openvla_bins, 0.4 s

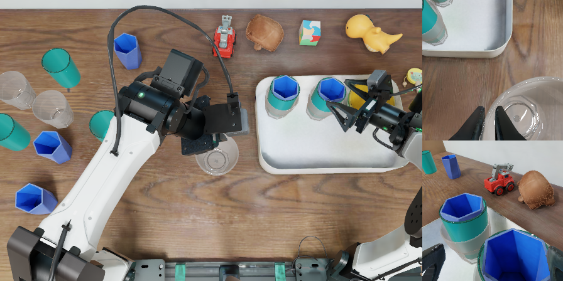R 305 -110 834, -75 -51 42, 65 -66 37, 80. L 20 -9 712, 58 21 79, 6 95 -30, 10. Camera 906, 1 -32 -95

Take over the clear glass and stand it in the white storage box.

104 136 106 132 138 112 222 130 117 128 131 125 126 0
